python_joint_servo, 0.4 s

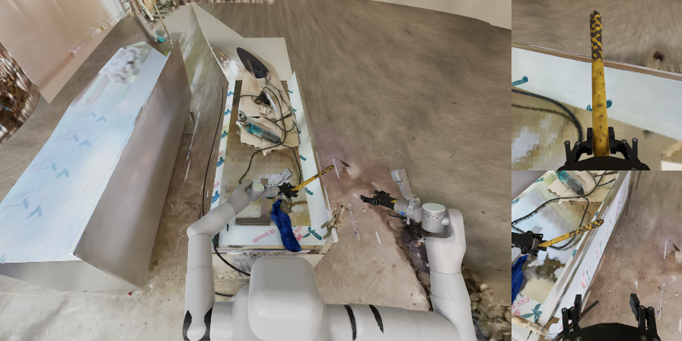R joints -16 79 43 -99 63 61 36, 460 -439 248, 74 32 -60, 37 -93 -4, 70. L joints -83 11 97 -52 -79 12 -26, 604 -148 76, 34 -84 -42, -93 -38 1, 22. Camera -52 77 1051, 63 -1 -78, -1 -100 1
right.servo_j([-0.288, 1.384, 0.754, -1.726, 1.095, 1.065, 0.636])
right.gripper.move(0.070)
left.servo_j([-1.441, 0.200, 1.695, -0.914, -1.378, 0.203, -0.451])
left.gripper.move(0.022)

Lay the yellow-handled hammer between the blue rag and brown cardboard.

left.servo_j([-1.434, 0.228, 1.680, -0.990, -1.405, 0.215, -0.330])
left.gripper.move(0.000)
